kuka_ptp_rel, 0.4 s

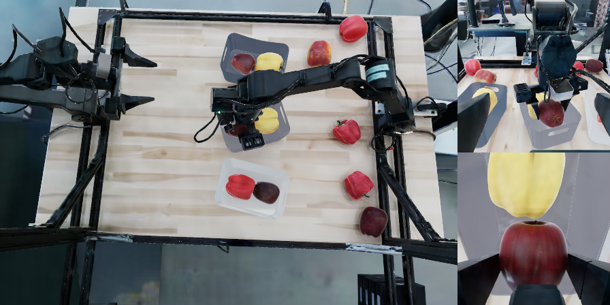R joints 3 127 106 -60 -2 -14, -34 4 76, -6 16 -99, -95 -30 1, 69. L joints 1 20 29 -19 0 1, 2 221 281, 1 -99 -17, -100 -1 0, 80. Camera -309 25 959, 21 1 -98, 3 -100 0

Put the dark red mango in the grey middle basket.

R: PTP_REL {A1 -0.09, A2 0.24, A3 -1.43, A4 1.68, A5 -0.01, A6 -0.09}
R: GRIP(28.2)
L: GRIP(80.4)
